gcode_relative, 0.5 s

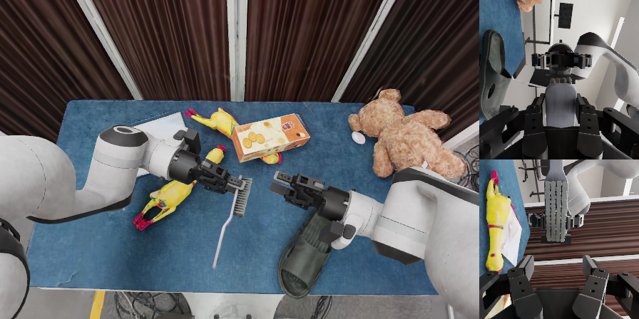R 443 -87 222, 33 94 0, 7 -3 100, 61. L 429 7 220, -33 -94 1, 9 -2 100, 35. Camera 232 -6 890, 37 1 -93, 5 -100 0

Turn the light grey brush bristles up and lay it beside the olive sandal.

T1 G91 G1 X-0.3 Y-0.2 Z0.7 A0.0 B0.0 C0.0 S61.0
T2 G91 G1 X0.3 Y0.0 Z0.8 A0.1 B0.0 C-0.2 S0.0
